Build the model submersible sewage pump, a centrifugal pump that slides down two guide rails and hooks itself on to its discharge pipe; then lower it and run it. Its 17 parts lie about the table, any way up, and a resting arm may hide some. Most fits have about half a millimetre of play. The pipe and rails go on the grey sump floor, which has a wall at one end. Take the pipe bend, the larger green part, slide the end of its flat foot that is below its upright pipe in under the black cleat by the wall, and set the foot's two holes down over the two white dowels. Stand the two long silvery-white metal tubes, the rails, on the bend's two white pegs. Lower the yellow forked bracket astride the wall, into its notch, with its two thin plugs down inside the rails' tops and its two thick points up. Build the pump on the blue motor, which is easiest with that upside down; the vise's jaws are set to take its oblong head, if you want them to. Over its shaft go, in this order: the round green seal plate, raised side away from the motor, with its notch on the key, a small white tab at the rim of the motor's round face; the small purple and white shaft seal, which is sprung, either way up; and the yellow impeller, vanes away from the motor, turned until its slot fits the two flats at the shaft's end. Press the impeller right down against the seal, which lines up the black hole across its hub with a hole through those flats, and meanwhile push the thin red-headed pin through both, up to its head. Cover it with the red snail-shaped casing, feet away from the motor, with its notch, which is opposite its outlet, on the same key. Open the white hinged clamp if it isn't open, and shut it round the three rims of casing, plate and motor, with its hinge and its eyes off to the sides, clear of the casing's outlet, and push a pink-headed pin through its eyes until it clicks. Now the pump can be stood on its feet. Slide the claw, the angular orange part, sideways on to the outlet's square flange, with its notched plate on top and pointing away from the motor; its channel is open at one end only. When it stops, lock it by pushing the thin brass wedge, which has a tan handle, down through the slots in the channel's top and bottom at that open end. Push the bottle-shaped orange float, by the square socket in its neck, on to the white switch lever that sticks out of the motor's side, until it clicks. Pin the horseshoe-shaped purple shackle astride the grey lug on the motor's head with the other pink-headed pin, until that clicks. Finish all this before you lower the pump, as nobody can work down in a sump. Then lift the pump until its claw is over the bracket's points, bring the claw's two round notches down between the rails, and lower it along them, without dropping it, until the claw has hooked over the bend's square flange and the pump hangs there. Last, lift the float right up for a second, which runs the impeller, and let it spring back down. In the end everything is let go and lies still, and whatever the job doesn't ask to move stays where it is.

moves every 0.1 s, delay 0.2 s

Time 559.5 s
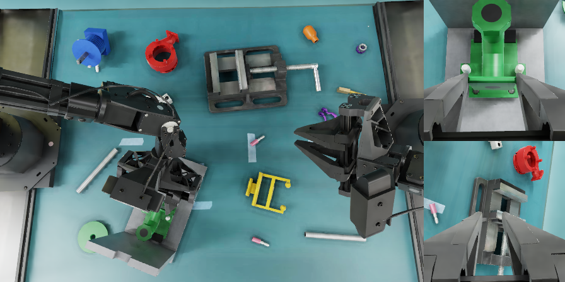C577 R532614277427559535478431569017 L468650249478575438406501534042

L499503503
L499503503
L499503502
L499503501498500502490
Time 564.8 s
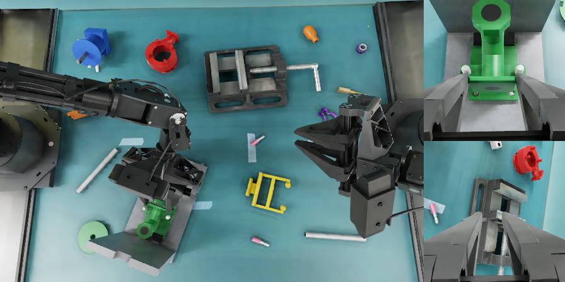C577 R532614277427559535478431569017 L468651249476569432406501535042

L501505503
L501505503
L501505503
L501505503
L501505503
L501505503
L501505503
L501505503
L501505503
L500503501
L500501499502500500490
L500501501
L500501502501501500490
L500501501
L500502502500501500490
L499502501
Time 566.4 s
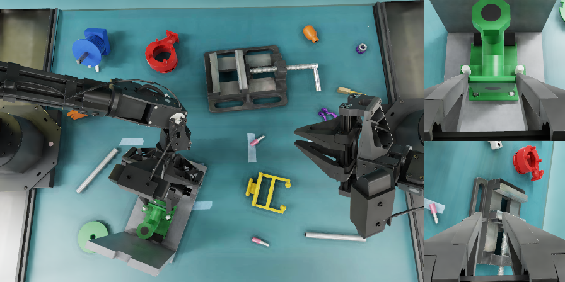C577 R532614277427559535478431569017 L468651249476569432406501535042

L499502501
L499502501499500501490
L500503500
L501502500
L501502500
L502503501
L502502502499500501490
L502503503
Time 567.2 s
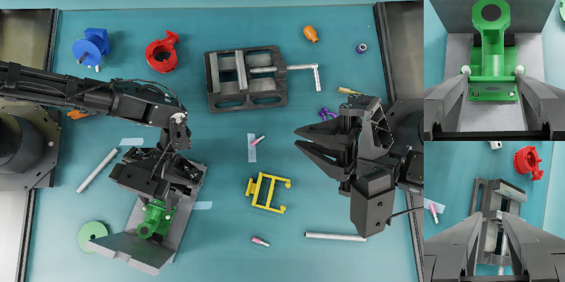C577 R532614277427559535478431569017 L468651249475569432406501535042

L501503503
L501503503
L501504503
L501504503
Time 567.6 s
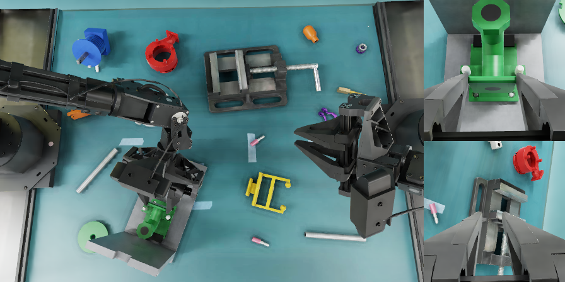C577 R532614277427559535478431569017 L468651249475568431406501535042

L501504502499500501490
L501504502
L501504502
L501504502
L501505502
L501505502
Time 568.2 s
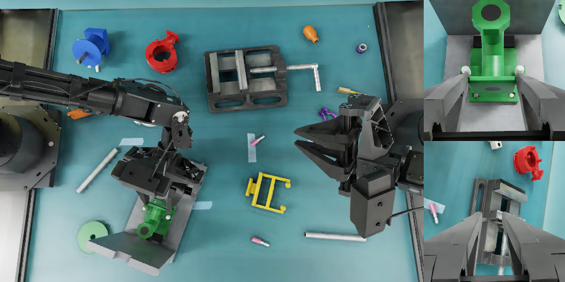C577 R532614277427559535478431569017 L468651249474567430407501536042

L501505502
L501504502
L501504502
L501504502
L501504502
L501504502
L501504502
L501504502
L501504502
L501502501
L500500500502500500490
L500501501
L501501501501500500490
L501501501
L501502501
L502502501500501500490
L502502500
L501502500
L500502499
L499502500499500500490
L499502501
L500502502
L500502503
L500503503
L501503503498500501490
L501502502
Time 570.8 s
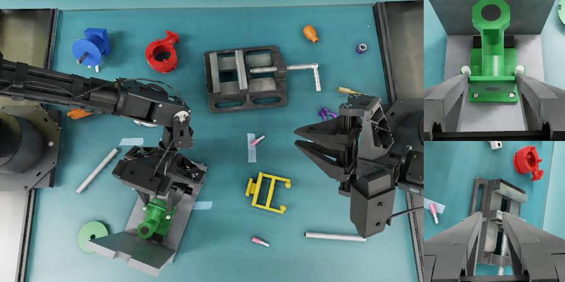C577 R532614277427559535478431569017 L468651249474566430407501536042

L501503502
L501503501
L500503501
L500503501
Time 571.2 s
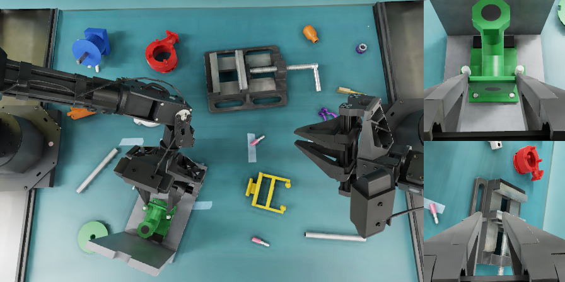C577 R532614277427559535478431569017 L468651250473565429407501536042

L500503501
L500503501
L500503501
L500503501
L500503501
L500503501
L500503501
L500503501
L500503501
L500503501
L500503501
L500503501
L500503501500500500517
L500503501500500500517
L500502501500500500512
L502500504
L501499504
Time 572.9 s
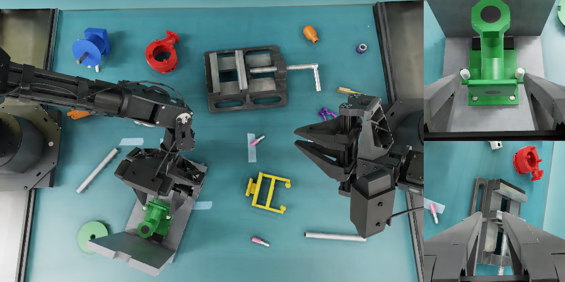C577 R532614277427559535478431569017 L468652249472565429407500537056

L501499504
L501499504
L501499503
L501499502
hold
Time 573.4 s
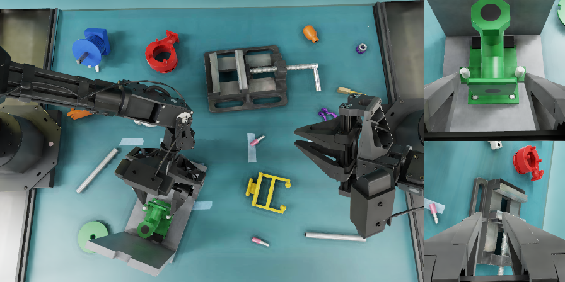C577 R532614277427559535478431569017 L468652249472565429407501537057

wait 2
R507498493498502497500 L502494503
R514497485496504494500 L503489507
R518504477494506490500 L507482515
R517513473491508487500 L512476521
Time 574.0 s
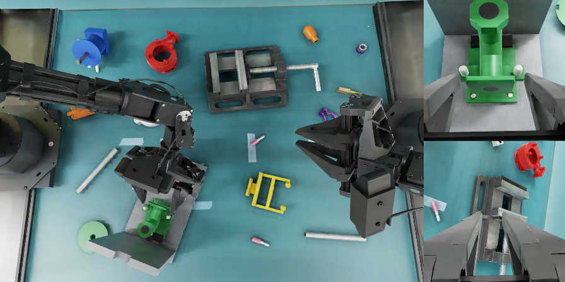C577 R532614277428560536478432570017 L468652250472564429407500537057

R516520473490510484507 L510481516
R516521473489511483507 L507488508
R516522473489511483507 L504493501
R515523473489511484500 L504494500
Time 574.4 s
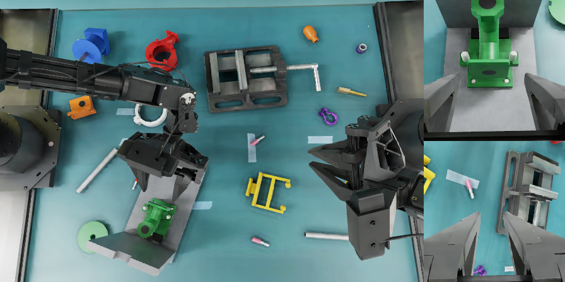C577 R539618268444575536476444579022 L469647256471564428407499537057

R515523473489511484505 L504494500
R515523472489511484500 L504494500
R515522472489511484505 L503495500
R515522472489512483500 L502497499
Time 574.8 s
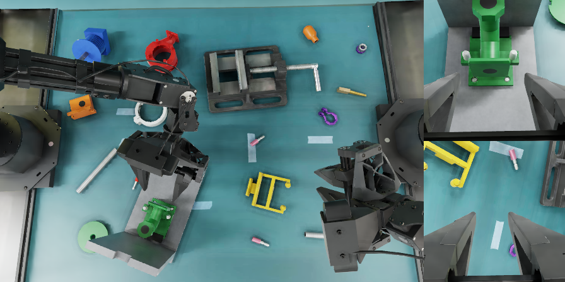C577 R543626260465588532479459589029 L470646256472564429407500537057

R516522473489512483505
R515521474489512484500
R514521475489512484500
R514522475489512484500
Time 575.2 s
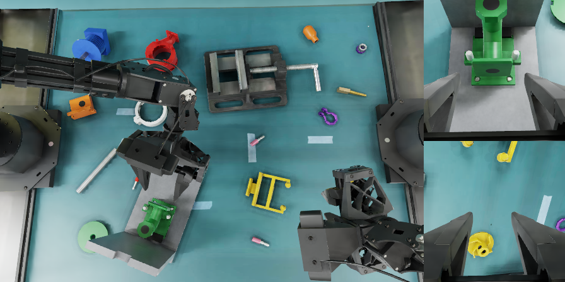C577 R549635250487596523484475595034 L470646256473565429407501536057

R514522475489512483500
R514521476489512484500
R509513484492508489500
R507511487493507491500
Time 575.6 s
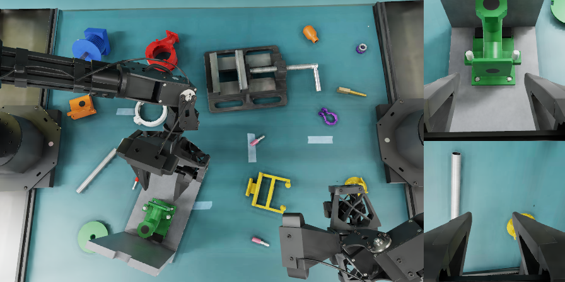C577 R553642242506599513492487599035 L471646256473565429407501536057

R506511487493507492500
R507512488493506492500
R506509490494505493500
R504508494496503496500
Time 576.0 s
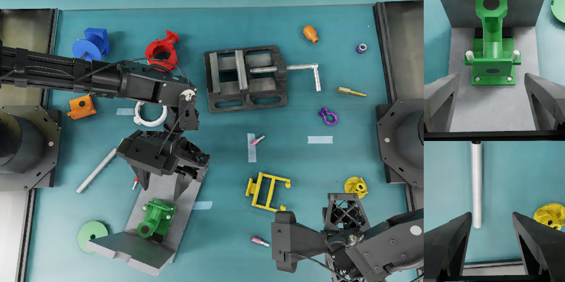C577 R556648237522598503502496600035 L471646256473565429407501536057

R503508497498501498500
R503508498
R505509499
R506509499
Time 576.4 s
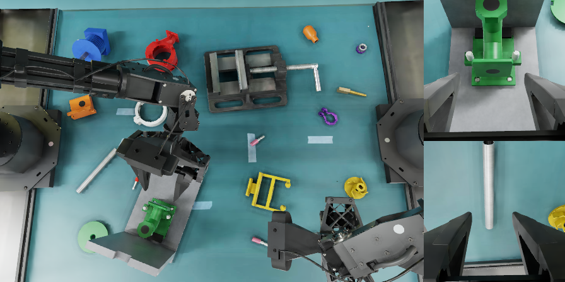C577 R557652235525597499506499600035 L471646256473565429407501536057

R507509500
R506506500
R506503500
R506501500
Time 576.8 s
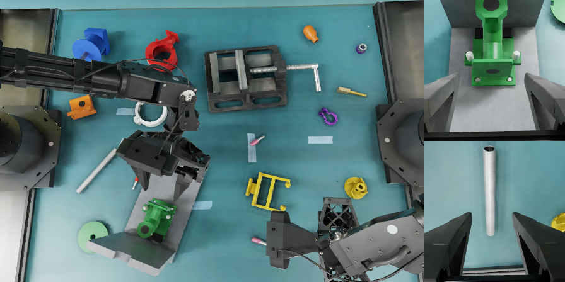C577 R557654235525597499506500600035 L471646256473565429407501536057

R506501500
R506501500
R504500499
R503499499
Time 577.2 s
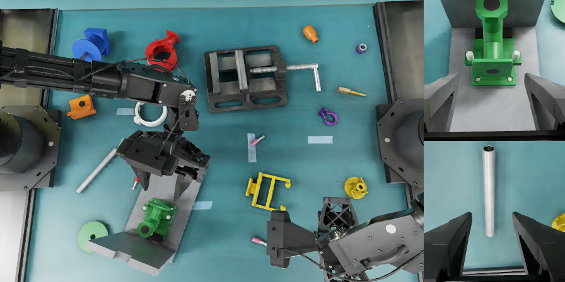C577 R557655235526597499506500600035 L471646256473565429407501536057

R502499499
hold
R499498500
hold
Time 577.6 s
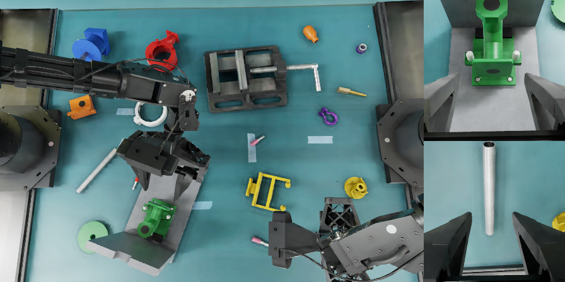C577 R558655235527596499506500600035 L471646256473565429407501536057

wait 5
R501510499499501500500
R502518498
R503522499500502499500
R504518500
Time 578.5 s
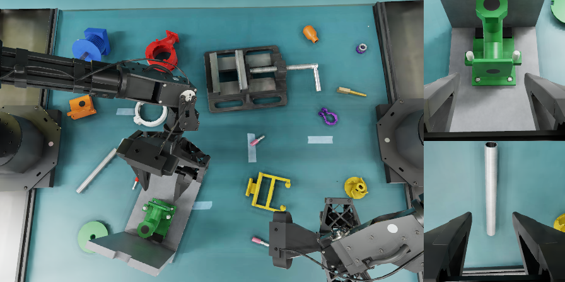C577 R558656234526597497506501600035 L471646256473565429407501536057

R504516500
R504516501
R504516501
R504514500
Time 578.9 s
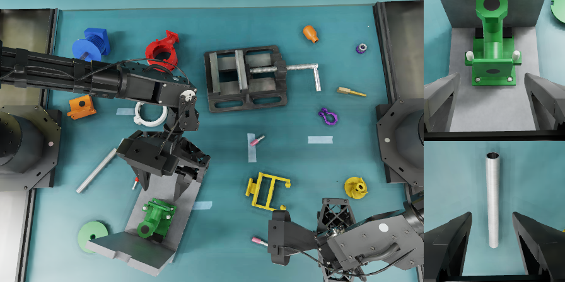C577 R559660234525597496507502600035 L471646256473565429407501536057

R504511500
R504511500
R504512501
R505512501
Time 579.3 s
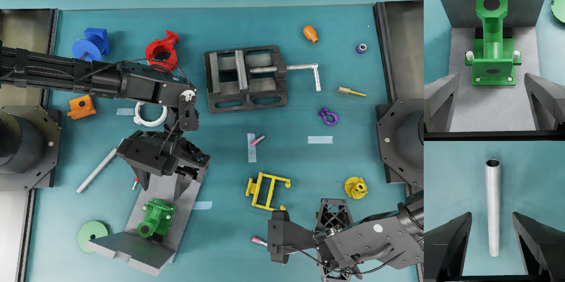C577 R559664234525597496508502600035 L471646256473565429407501536057

R504509501
R504507500
R503506501
R503505501
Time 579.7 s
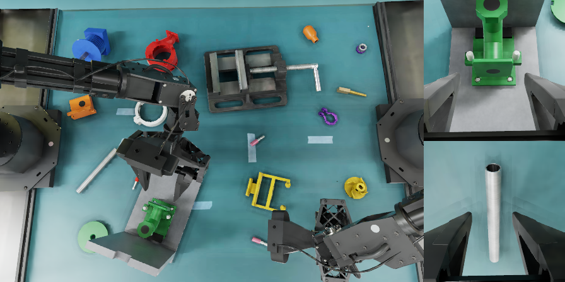C577 R559666234525597496508502600035 L471646256473565429407501536057

R503505501
R503505501
R502503501
R502502500
hold
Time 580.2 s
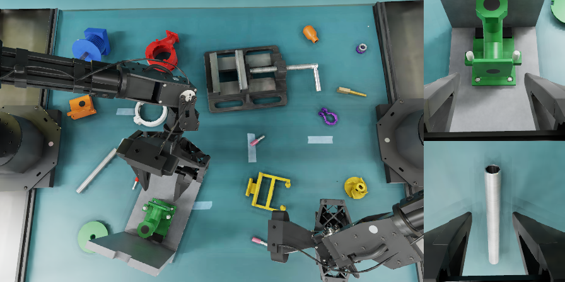C577 R560667234526596497507501600035 L471646256473565429407501536057

hold
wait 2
R499500500500500500464
R499500500500500500464
R499500500500500500479
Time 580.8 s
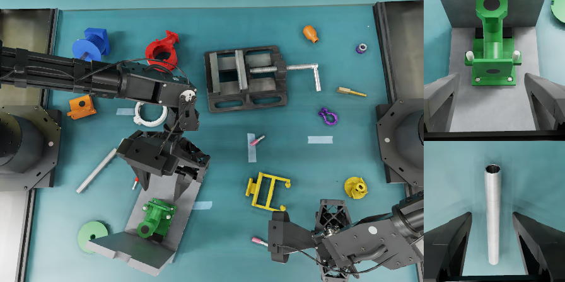C577 R560667234527596497507501600028 L471646256473565429407501536057

R500500501500500500489
R499500501500500500490
R499500500500500500489
R500500500
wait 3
R496487501498500502490 L496492508500498500500
R493475501497500504490 L494483517500495500500
R485471501493501510490 L484482525500491501500
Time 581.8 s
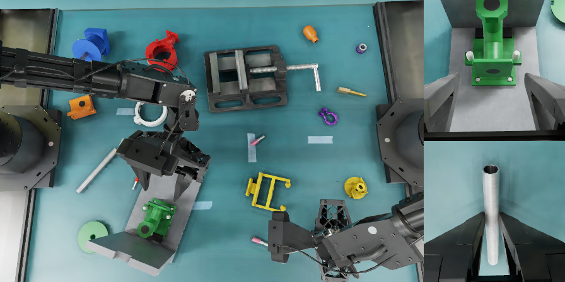C577 R560667234527596497507501600011 L471645256473565429407501536057

R477474502490502514490 L475487531500487502500
R478482502491502513490 L474493528500487502500
R475484504491502515490 L473495525500487502500
R471483504490502517490 L472497525500487503500
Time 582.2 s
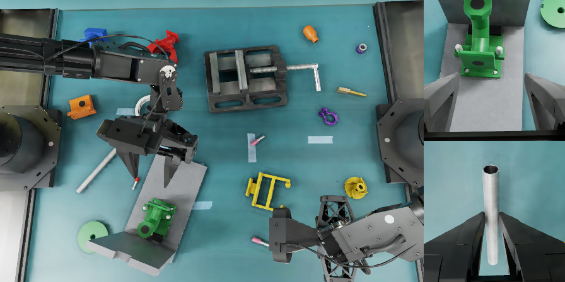C577 R556660234517598490506509599011 L466639263480565426404501527057

R465480504489502520490 L480499517499491502500
R462479505489503522490 L489501509499495502500
R460480505490502523490 L494503502
R459480505492502523490 L496503500
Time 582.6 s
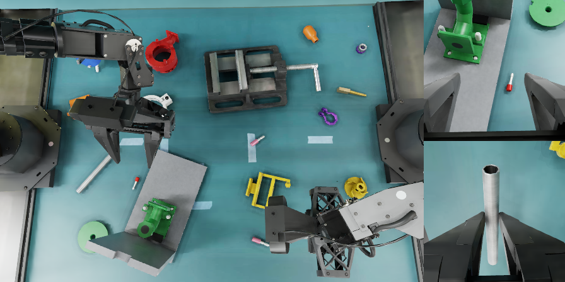C577 R546655235498598479503521598011 L459637270489565425401500515057

R458479506493502523490 L497503501
R457478506494502523490 L497503501
R471483505496502516490 L498503501
R471484505497502515490 L498502501
